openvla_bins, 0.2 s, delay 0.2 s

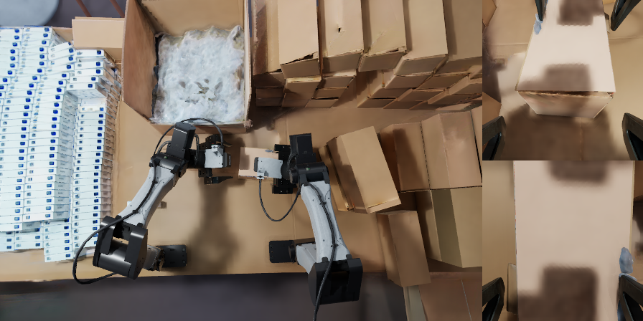R 105 24 1002, -35 -3 93, 6 -100 -1, 97. L -40 2 1003, 82 5 58, 3 99 -12, 98. Camera 1101, 0 -12 -99

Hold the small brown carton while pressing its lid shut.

128 122 129 128 128 128 255 128 128 128 128 128 128 255
